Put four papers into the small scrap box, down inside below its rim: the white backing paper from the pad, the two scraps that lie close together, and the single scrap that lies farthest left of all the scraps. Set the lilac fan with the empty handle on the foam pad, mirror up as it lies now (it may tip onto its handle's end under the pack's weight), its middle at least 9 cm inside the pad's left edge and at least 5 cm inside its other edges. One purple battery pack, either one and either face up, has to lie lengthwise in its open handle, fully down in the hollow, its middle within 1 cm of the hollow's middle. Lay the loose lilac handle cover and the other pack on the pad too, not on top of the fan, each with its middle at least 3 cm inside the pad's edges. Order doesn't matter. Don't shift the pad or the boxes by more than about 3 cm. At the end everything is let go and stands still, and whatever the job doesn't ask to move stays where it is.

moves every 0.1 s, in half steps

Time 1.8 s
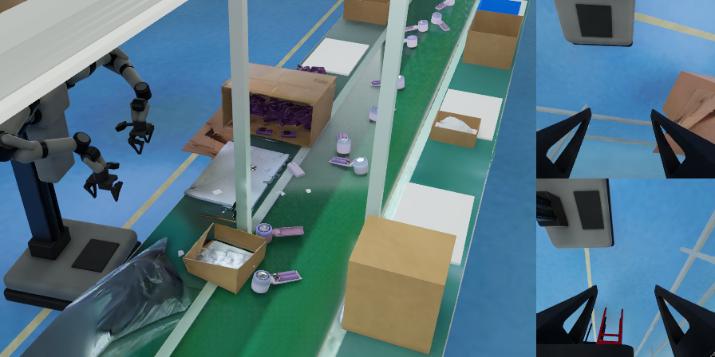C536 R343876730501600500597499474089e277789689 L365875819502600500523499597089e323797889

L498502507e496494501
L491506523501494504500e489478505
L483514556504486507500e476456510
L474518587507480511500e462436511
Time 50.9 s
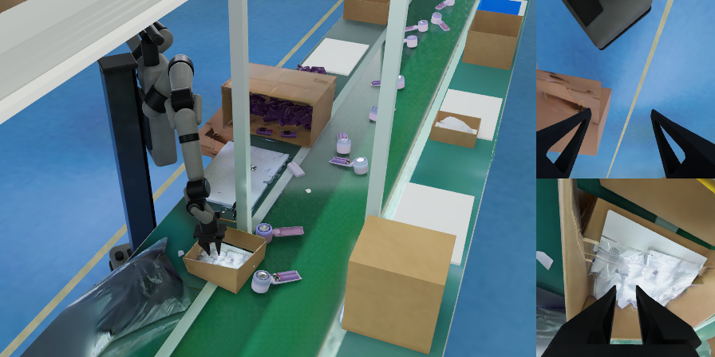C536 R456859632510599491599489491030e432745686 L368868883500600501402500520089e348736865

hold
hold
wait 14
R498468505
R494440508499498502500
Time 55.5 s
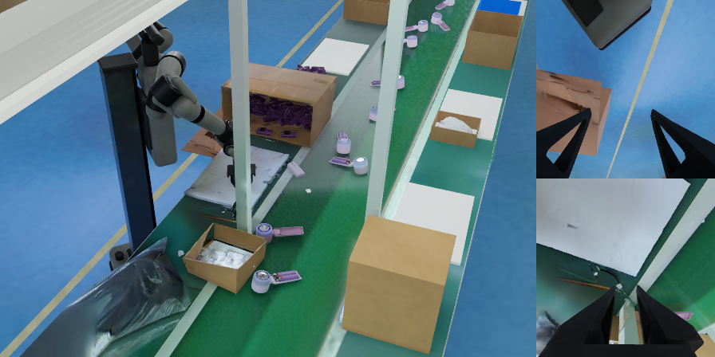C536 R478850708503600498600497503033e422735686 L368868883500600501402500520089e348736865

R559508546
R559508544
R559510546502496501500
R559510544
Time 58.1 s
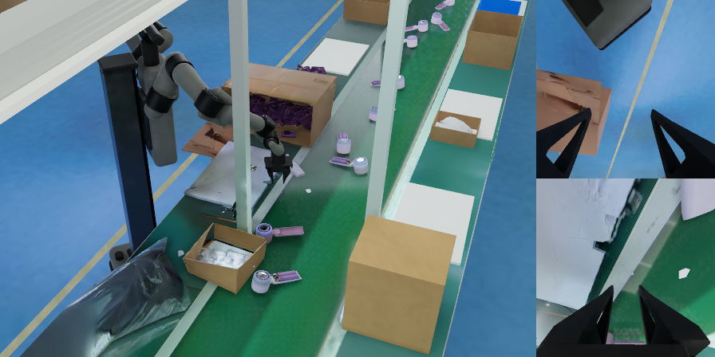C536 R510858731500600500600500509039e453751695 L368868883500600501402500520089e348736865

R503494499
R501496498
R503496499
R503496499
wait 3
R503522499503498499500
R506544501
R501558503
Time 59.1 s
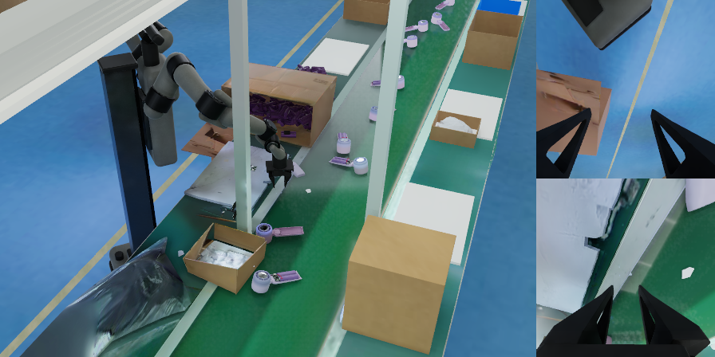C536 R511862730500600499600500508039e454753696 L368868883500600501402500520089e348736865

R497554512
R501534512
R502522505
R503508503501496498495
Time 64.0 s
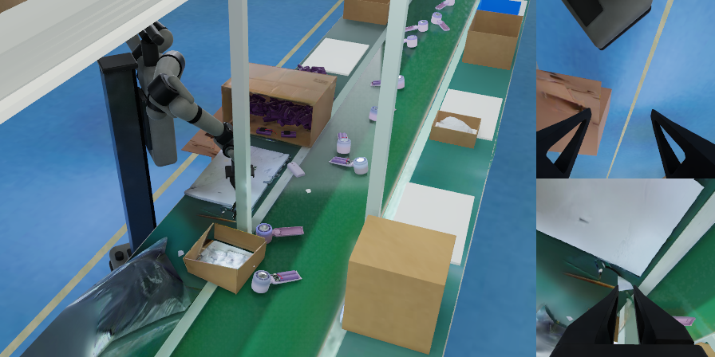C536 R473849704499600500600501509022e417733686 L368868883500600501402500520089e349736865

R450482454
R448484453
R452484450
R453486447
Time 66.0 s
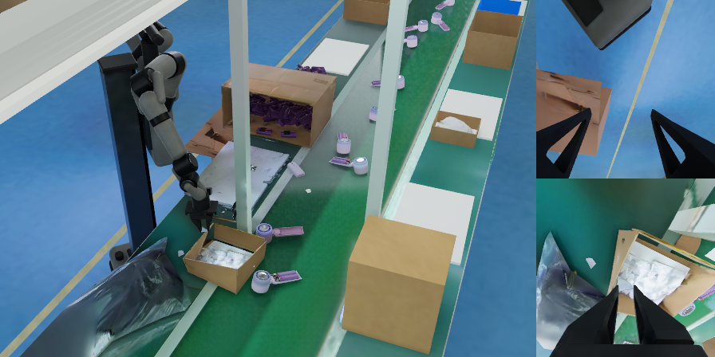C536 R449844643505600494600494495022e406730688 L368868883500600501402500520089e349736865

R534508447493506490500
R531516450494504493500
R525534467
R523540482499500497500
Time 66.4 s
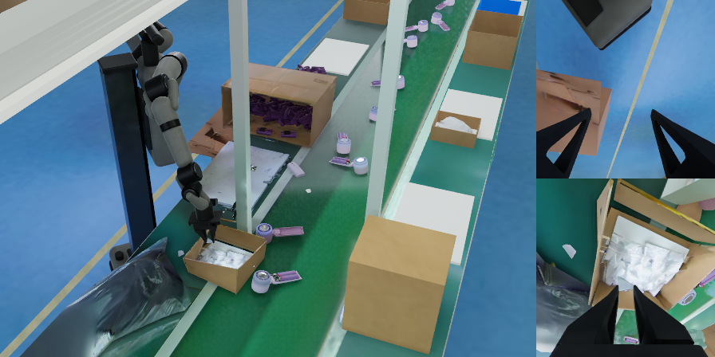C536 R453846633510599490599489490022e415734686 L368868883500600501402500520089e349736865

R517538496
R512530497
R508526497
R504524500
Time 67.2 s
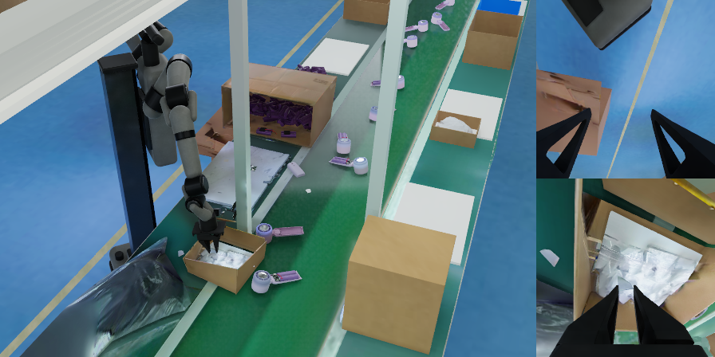C536 R455857632510599490599489490022e429742686 L368868883500600501402500520089e349736865

R504512500
R504512502
R504508500
R504504502
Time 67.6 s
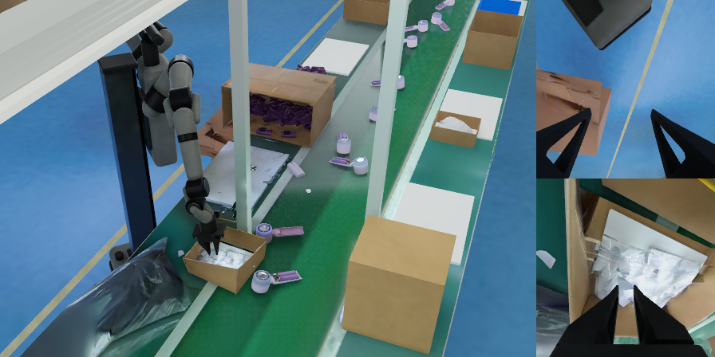C536 R455858632510599490599489490022e431744686 L368868883500600501402500520089e349736865

R504500502
R504500502
R504500502
R504500502
hold
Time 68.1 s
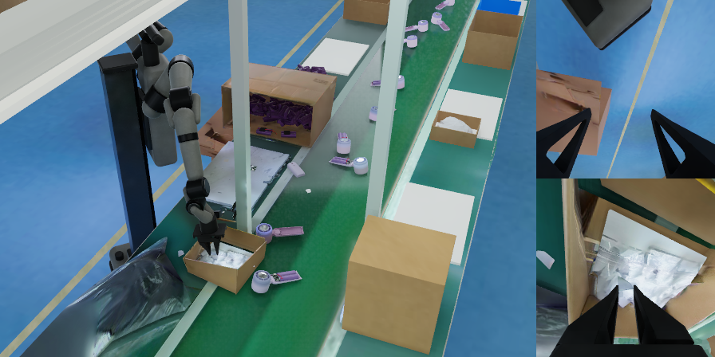C536 R455859632510599490599489491022e432744686 L368868883500600501402500520089e349736865

hold
hold
hold
R500498500500500500516
R500498500500500500516
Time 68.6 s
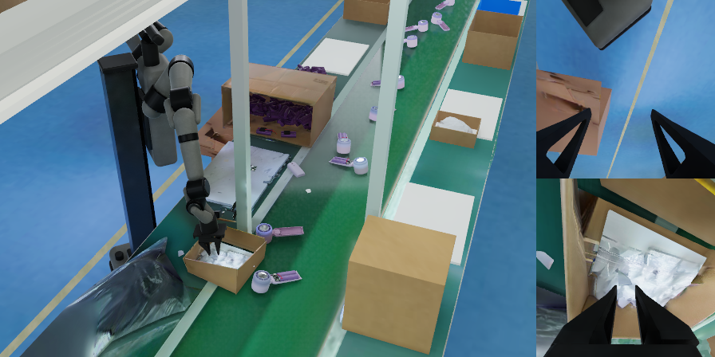C536 R456859632510599490599489491032e432744686 L368868883500600501402500520089e349736865

R500498500500500500510
hold
hold
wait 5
R497470503
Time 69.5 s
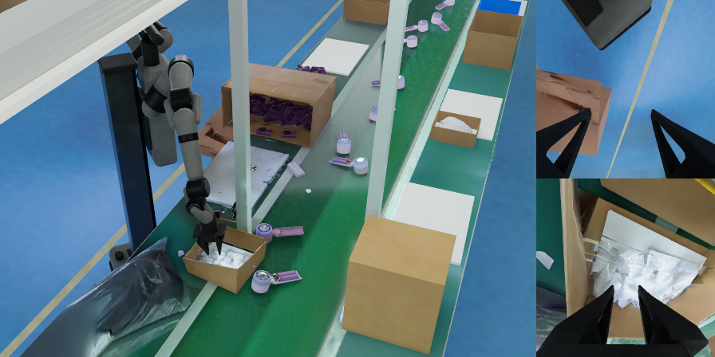C536 R456859633510599491599489491037e430743686 L368868883500600501402500520089e349736865

R492442508501502503500
R491426511
R489428506498506499500
R490448528503504499500
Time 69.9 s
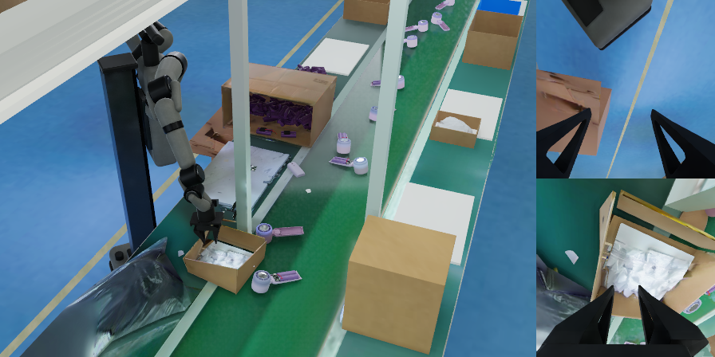C536 R452848637507599492599493490037e416734686 L368868883500600501402500520089e348736865

R484464541
R475480552502504501500
R473486556e445470515
R476490559500504500500e453474517
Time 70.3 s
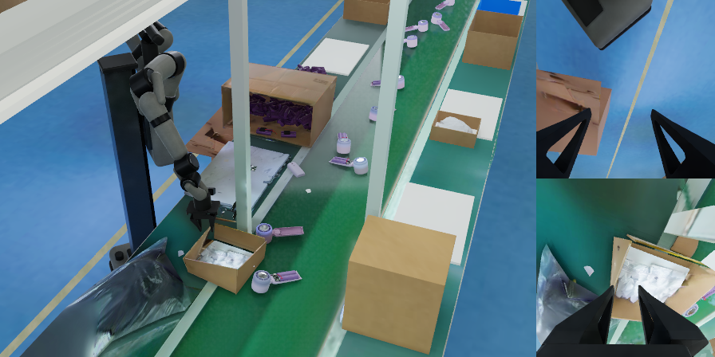C536 R449846649506600495599493488037e403729688 L368868883500600501402500520089e348736865

R474492559501504503500
R481492557
R495492557499502502500
R508492560501502503500
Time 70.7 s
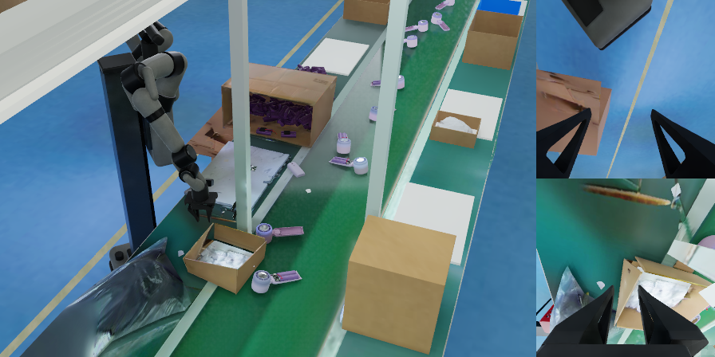C536 R446846662504600496599495486037e397726691 L368868883500600501402500520089e348736865

R513492560
R522492560502504501500
R525494561
R530494561502504501500
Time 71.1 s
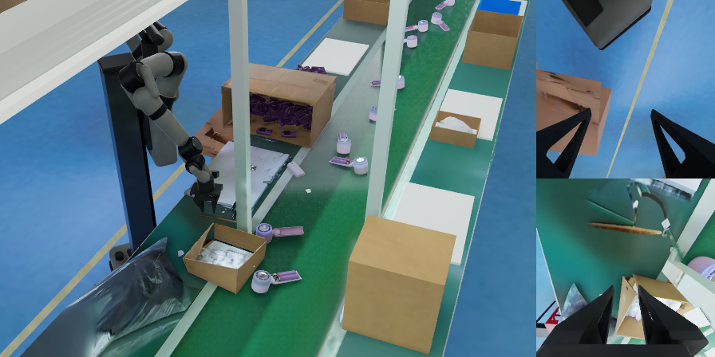C536 R449846674503600497599497484037e396726691 L368868883500600501402500520089e348736865

R530496566
R531496564501502503500
R534496572503502503500
R537496569503502503500
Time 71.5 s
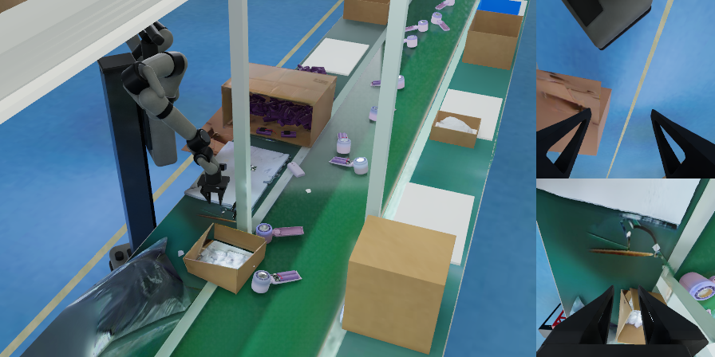C536 R454846686501600498598499481037e399727690 L368868883500600501402500520089e348736865

R537496564501504503500
R543496552499510502500
R547496547497512503500
R560494533492518503500
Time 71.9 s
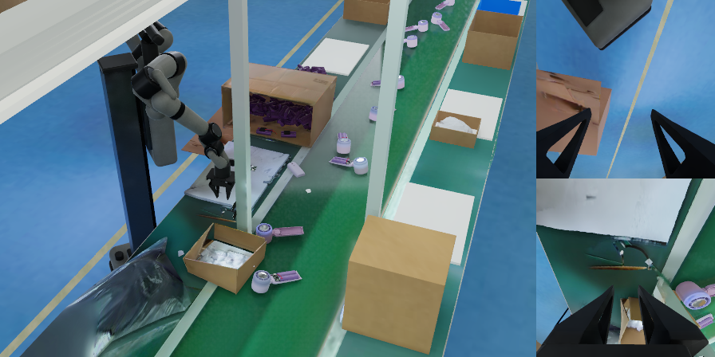C536 R461847694497600495596502472037e408729688 L368868883500600501402500520089e348736865

R568494530489522504500
R573494517487526505500
R575496504484530506500
R573496497485530504500
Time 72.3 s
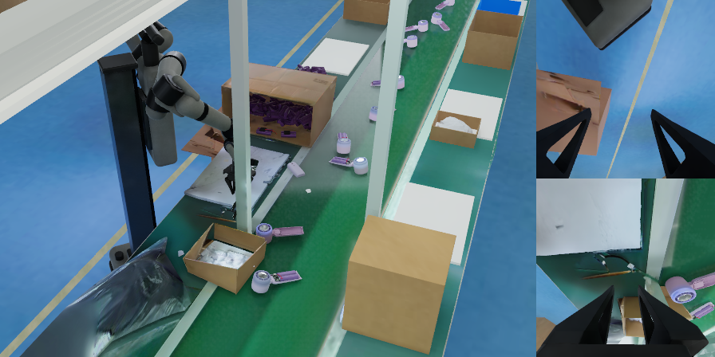C536 R473846696492599488589502455037e422734686 L368868883500600501402500520089e348736865

R570498496487530505500
R562498484488528508507
R558500478490526507507
R548500466492524508512
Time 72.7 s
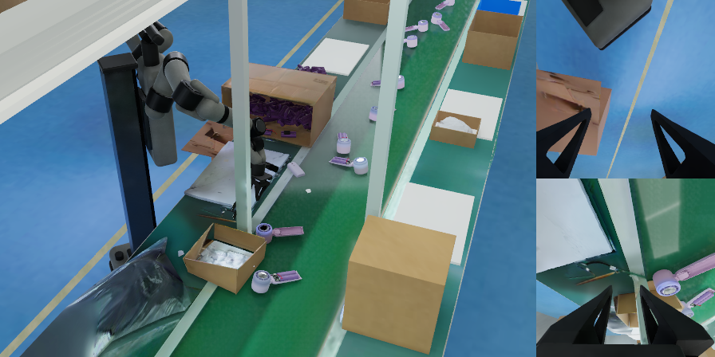C536 R487847691484597481577500436044e437741688 L368868883500600501402500520089e348736865

R542502459495522507509
R542500451495520507514
R541500446494520504510
R538500449494518504515
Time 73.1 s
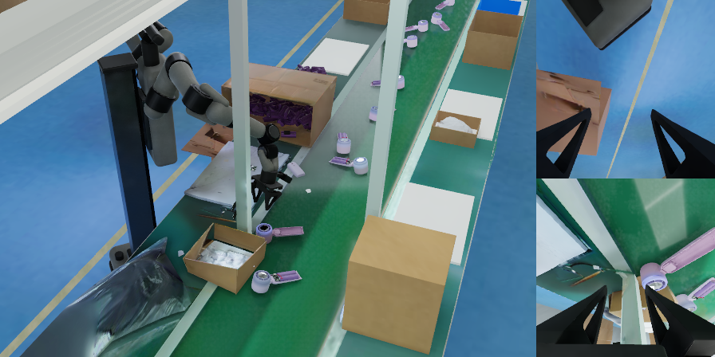C536 R495847681478595480566500425061e444745690 L368868883500600501402500520089e348736865

R529500458496514505511
R525498467498512504506
R516496483499506502500
R515496485500504500510
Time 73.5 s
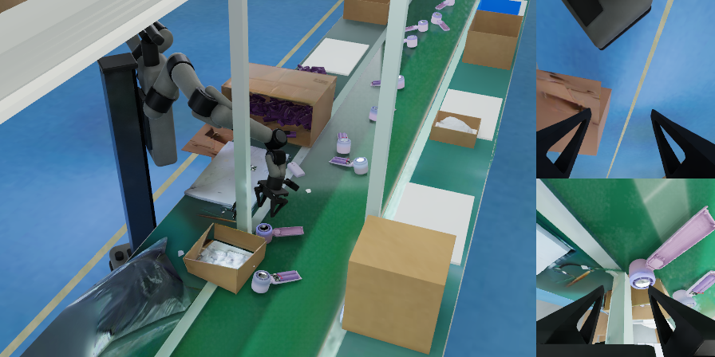C536 R499848674474595480561500421070e448748692 L368868883500600501402500520089e348736865

R515496485500506500510
R516496483497506501506
R516496489497504501500
R513496495500504500500
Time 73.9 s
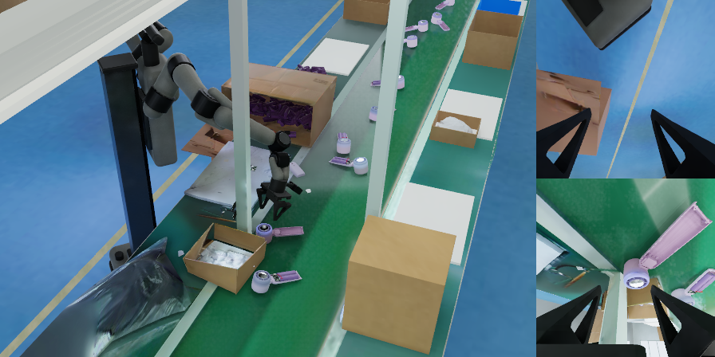C536 R501848671473594480558500419077e450750693 L368868883500600501402500520089e348736865

R512494492
R511494490500504500500
R510494491
R511496494500504500500
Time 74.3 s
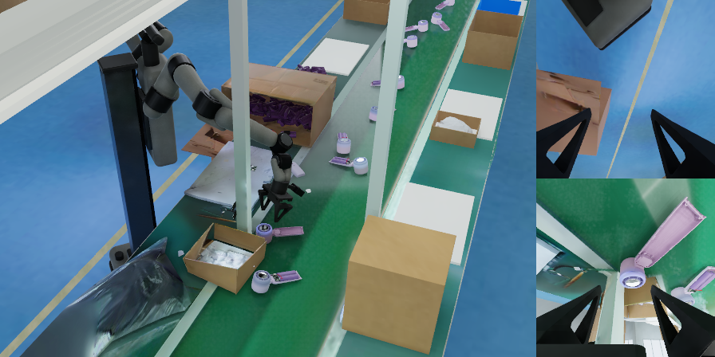C536 R502848669471594481556500417077e451751693 L368868883500600501402500520089e348736865

R508494497
R507494499
R505494502
R505494502
R505492502
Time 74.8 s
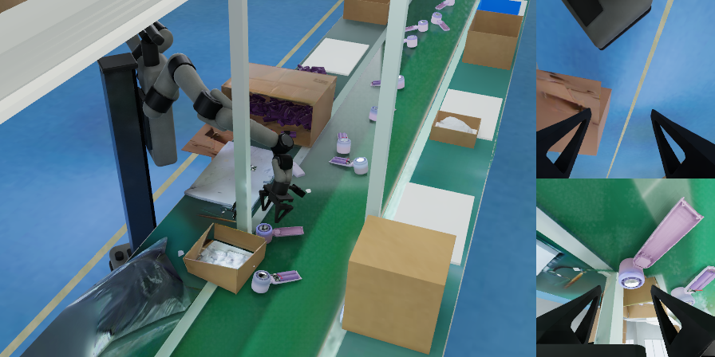C536 R502849669471594481555500417077e452751693 L368868883500600501402500520089e348736865

R504492502
R504494502
R504496502
R502496501
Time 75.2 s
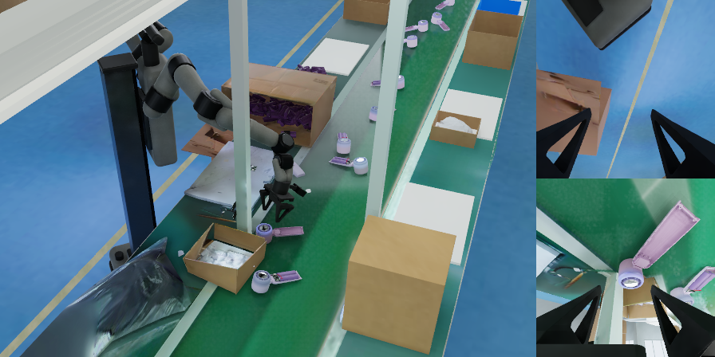C536 R503848669472594481555500417077e452751693 L368868883500600501402500520089e348736865

hold
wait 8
R490518483496504505500
R480538465493508510500
R475548467493508510500
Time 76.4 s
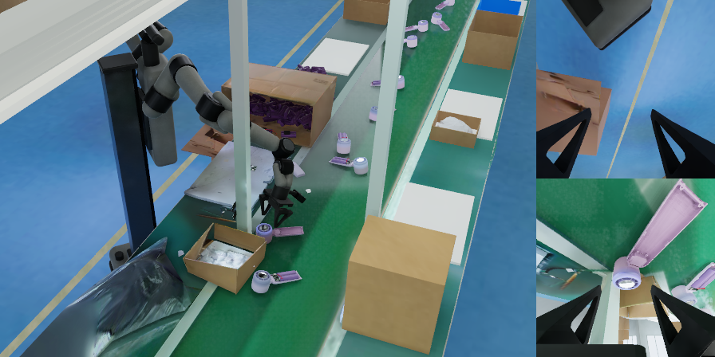C536 R500852664467592479552499415077e454754694 L368868883500600501402500520089e348736865

R479548484497504507500
R487542494
R489540495
R490524498502500501494
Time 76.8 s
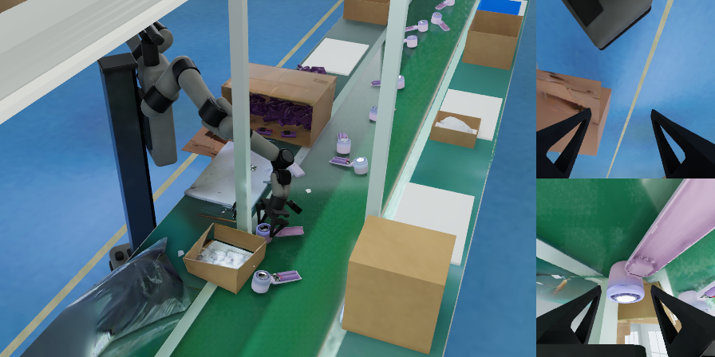C536 R497860662465591478551499414077e456759695 L368868883500600501402500520089e348736865

R496508500502500501494
R501500503500500500488
R501498503501500498488
R503498503501500498488
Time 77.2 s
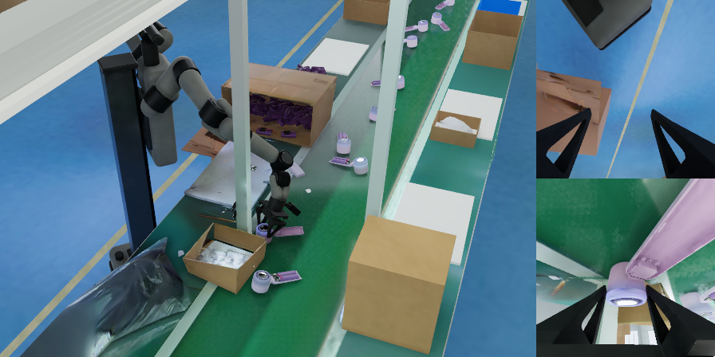C536 R497861662465591478551500414059e456760695 L368868883500600501402500520089e348736865

R501498503500502500488
R502498501500500500488
R502498501500500500488
R502498501500500500494
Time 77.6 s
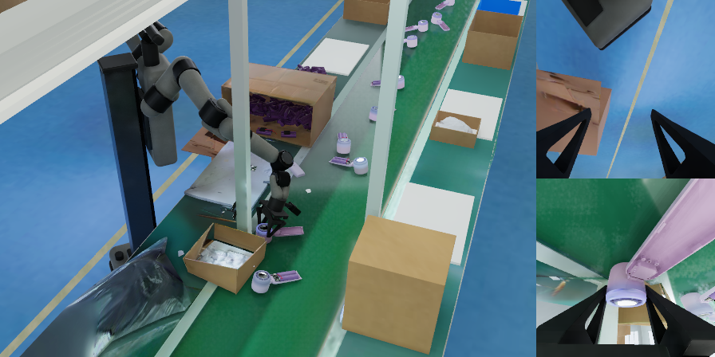C536 R497861662465591479551500414056e456760695 L368868883500600501402500520089e348736865

R502498501500500500494
R505484504500500500494
R509468509500500500504
R513458510
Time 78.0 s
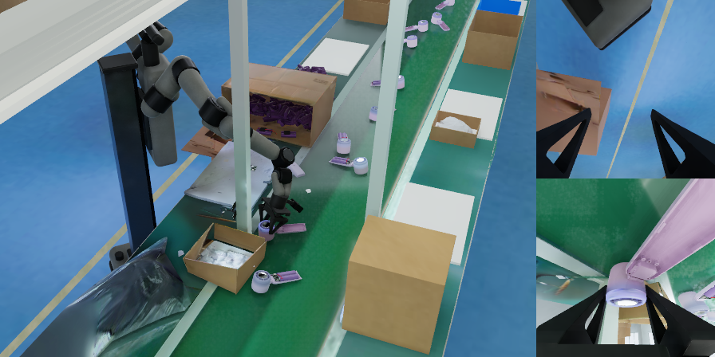C536 R500858664466592480551500414056e456759695 L368868883500600501402500520089e348736865

R511456509
R499474502
R495488496
R492494492
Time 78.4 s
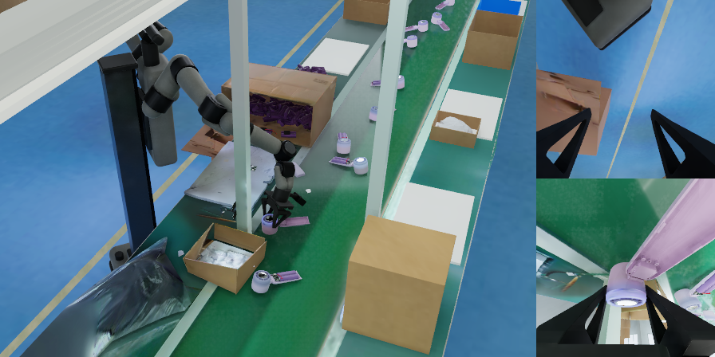C536 R502854666467592480552500414056e455756695 L368868883500600501402500520089e348736865

R491496491
R491496491
R494496493
R497496497
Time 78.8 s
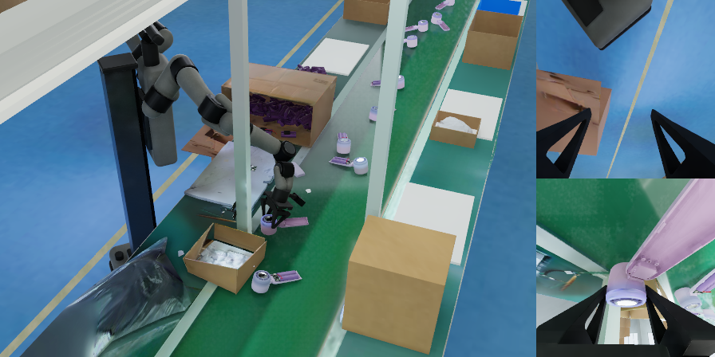C536 R501854665466592479552500414056e455756695 L368868883500600501402500520089e348736865

hold
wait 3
R508496527
R518494554
R528496576
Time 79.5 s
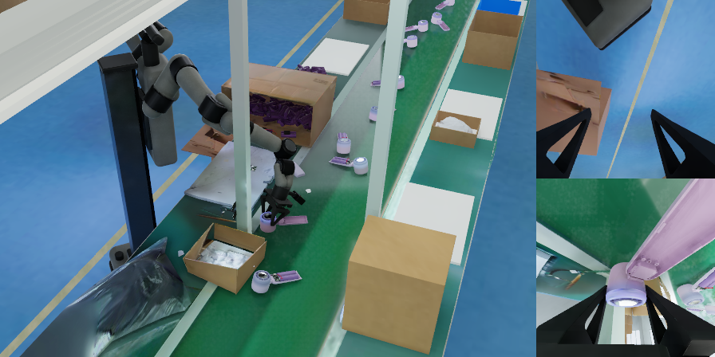C536 R501852669465591478550499413056e456756696 L368868883500600501402500520089e349736865

R534500587
R524500585
R518498578503494497500
R507496573503490497500
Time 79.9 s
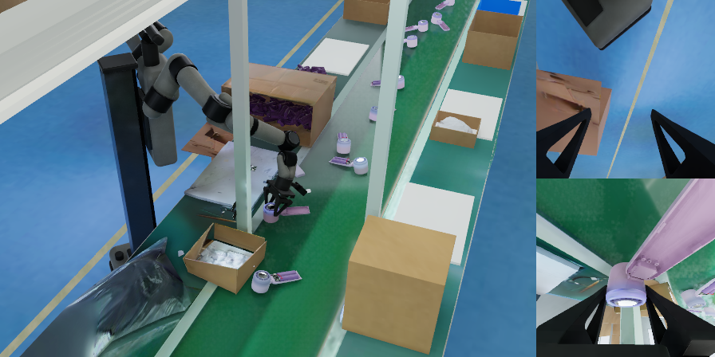C536 R503853682465591478552499415056e458757698 L368868883500600501402500520089e349736865

R495496570503486499500
R480496565503482499500
R468496558503480499500
R453496547501478498500
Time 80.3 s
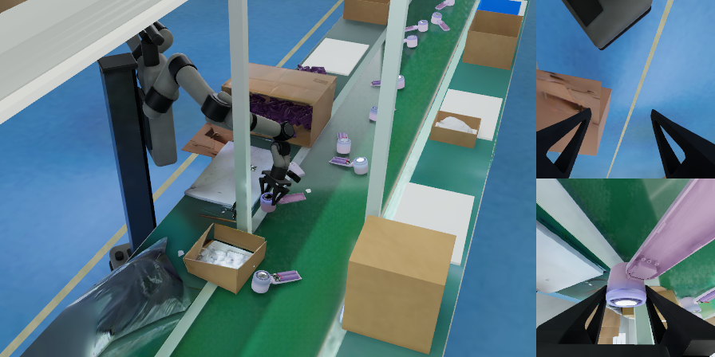C536 R499853697470592475564500423056e457755697 L368868883500600501402500520089e349736865

R444498537498476499500
R443498540500476500500e483472495
R442500542501476503500e485474500
R456494550503474499500
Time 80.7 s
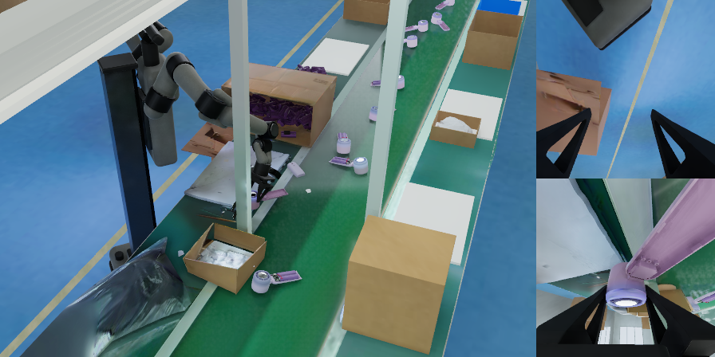C536 R485854703472590468576501435056e453752695 L368867883500600501402500520089e349736865

R464492561504474495500
R454494550502474496500
R444500543500476500500
R444500548502476501500
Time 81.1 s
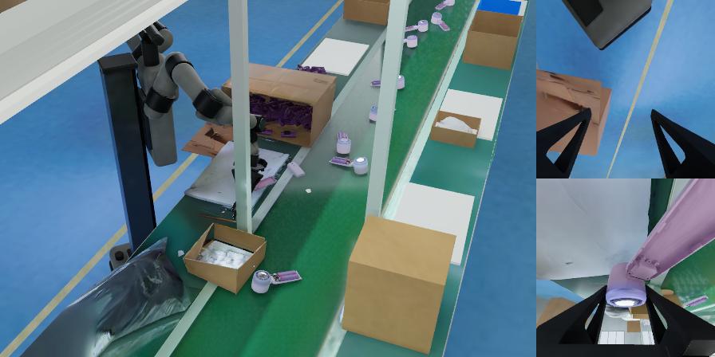C536 R477853714481591464587499451056e452751694 L369867883500600501402500520089e349736865

R448500549503474499500
R443500549502474501500
R445500550502474501500e513496519
R449500547500476500500e517494525
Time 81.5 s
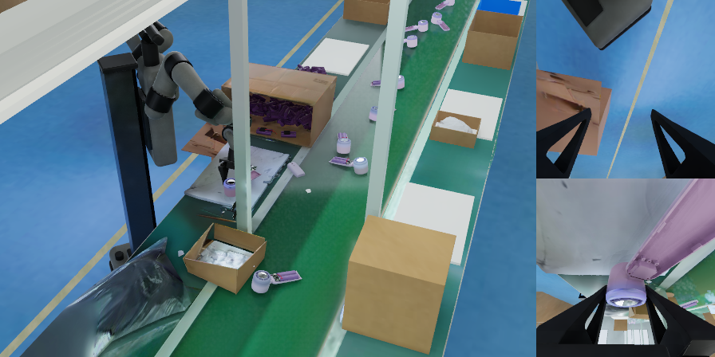C536 R466854720485591461594500465056e452751695 L369867883500600501402500520089e349736865

R465496550503478499500
R487494545504482495500
R478502534503486499500
R484506526501488498500e531446579
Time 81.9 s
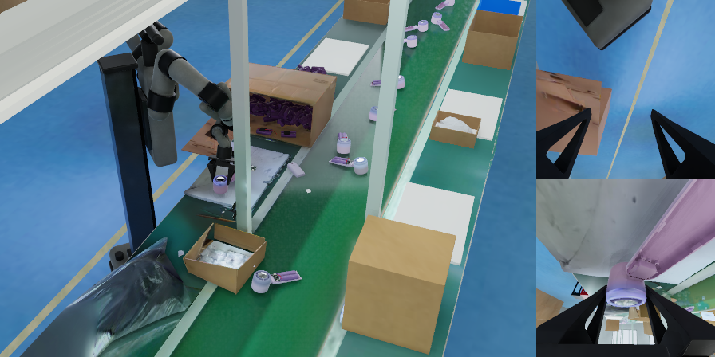C536 R454855726487591460597504477056e456748703 L369867883500600501402500520089e349736865

R512500532501488492500
R518496530503492493500
R512502518502494495500
R503510503
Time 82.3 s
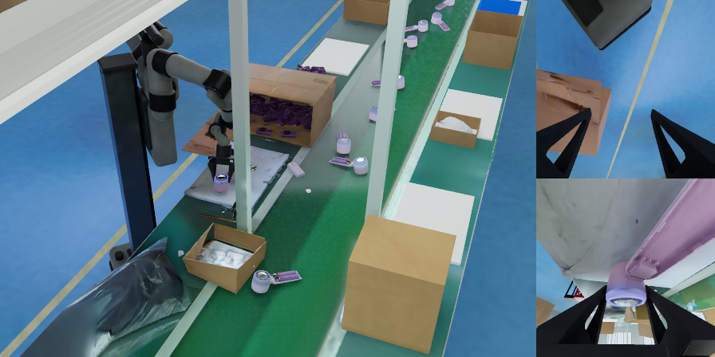C536 R456856730492592461598501481056e459742712 L368867883500600501402500520089e349736865

R505510504
R508508508
R505510509
R504510506
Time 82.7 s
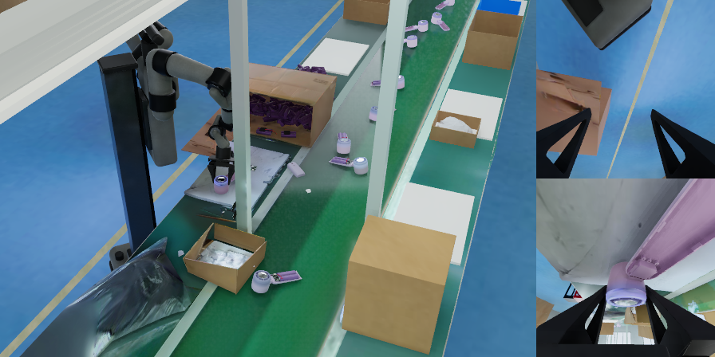C536 R456858730492592461598501482056e461742716 L368867883500600501402500520089e349736865

R505506504
R505502504
R505500504
R505498504
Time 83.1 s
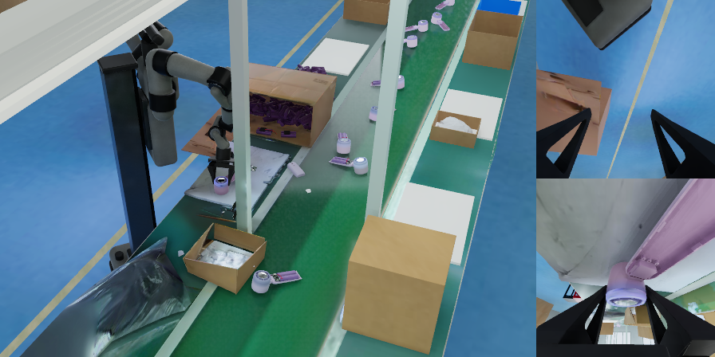C536 R456859730492592461598501482056e461743717 L368867883500600501402500520089e349736865

R505498504
R505498504
R505498504
R505498504
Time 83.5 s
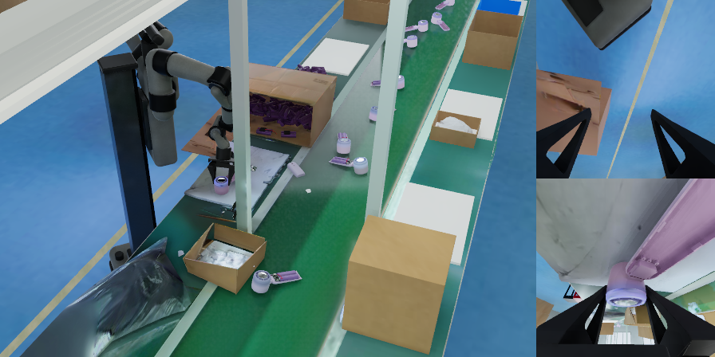C536 R456859731492592461598501482056e461742717 L368867883500600501402500520089e349736865

R504498502
hold
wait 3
R502498501500500500529
R502498501500500500529
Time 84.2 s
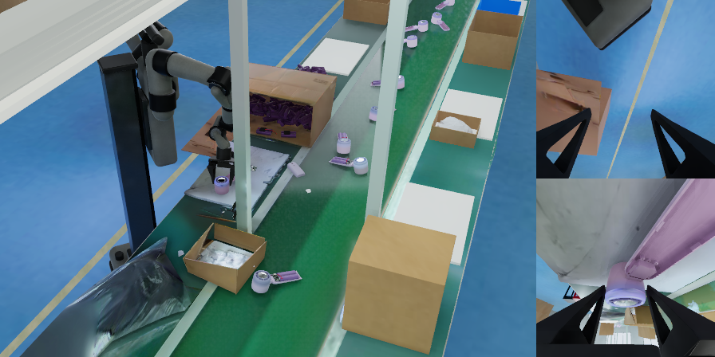C536 R456859731492592461598500482072e461743718 L368867883500600501402500520089e349736865

R498498499499500502520
hold
hold
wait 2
R501470503
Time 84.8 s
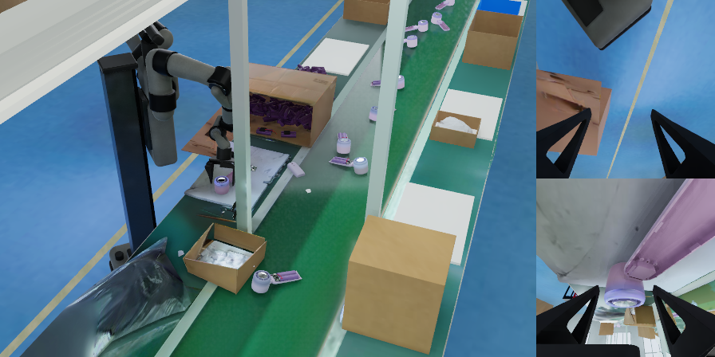C536 R457859731493592460598500482083e461742717 L368867883500600501402500520089e349736865

R500444504
R507448523510500498500
R514470539518504495500e474484465
R523488558523504493500e488502468
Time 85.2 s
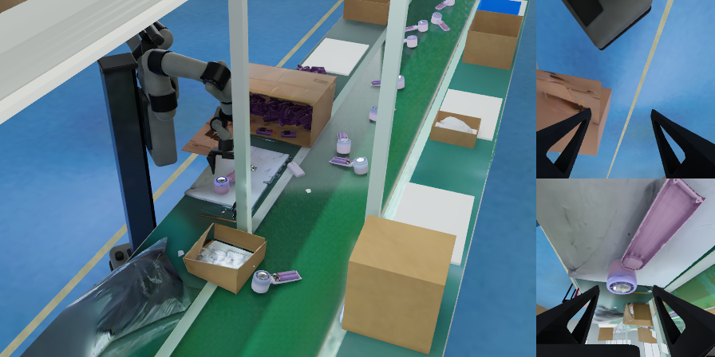C536 R459851735494594466598499482083e457736715 L368867883500600501402500520089e349736865

R521500562525504493500
R518506563527502494500
R521502571528502495500
R520502568527504494500
